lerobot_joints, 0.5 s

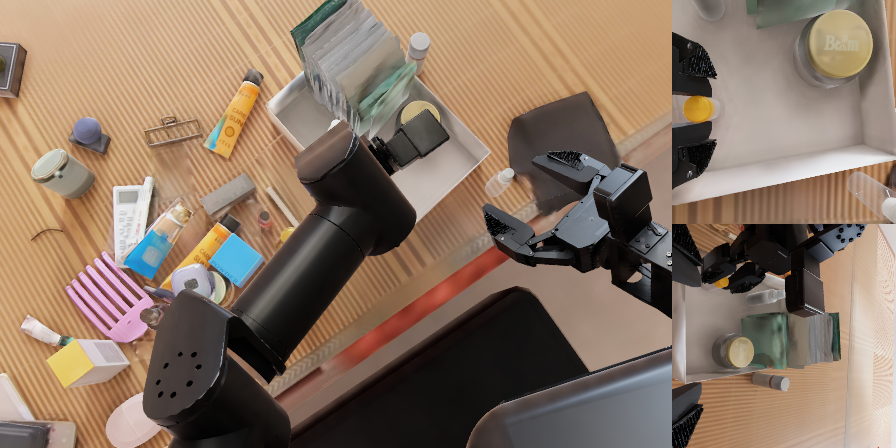R joints 57 -10 -3 -145 -7 26 3, 274 -220 212, 82 14 -56, 16 -99 -1, 82. L joints -51 1 -86 -69 12 59 -36, 375 -101 50, 0 -24 -97, -100 -2 1, 22. Camera 218 81 1003, 16 -11 -98, -55 -83 0
{"right_j1.pos": 57.4, "right_j2.pos": -9.9, "right_j3.pos": -3.1, "right_j4.pos": -145.1, "right_j5.pos": -7.1, "right_j6.pos": 26.5, "right_j7.pos": 3.0, "right_grip.pos": 100, "left_j1.pos": -51.1, "left_j2.pos": 1.3, "left_j3.pos": -85.6, "left_j4.pos": -69.3, "left_j5.pos": 12.2, "left_j6.pos": 58.9, "left_j7.pos": -36.0, "left_grip.pos": 27}

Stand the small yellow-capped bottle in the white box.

{"right_j1.pos": 57.4, "right_j2.pos": -9.9, "right_j3.pos": -3.1, "right_j4.pos": -145.1, "right_j5.pos": -7.1, "right_j6.pos": 26.5, "right_j7.pos": 3.0, "right_grip.pos": 100, "left_j1.pos": -50.7, "left_j2.pos": 1.1, "left_j3.pos": -85.7, "left_j4.pos": -68.6, "left_j5.pos": 12.1, "left_j6.pos": 58.3, "left_j7.pos": -35.6, "left_grip.pos": 44}
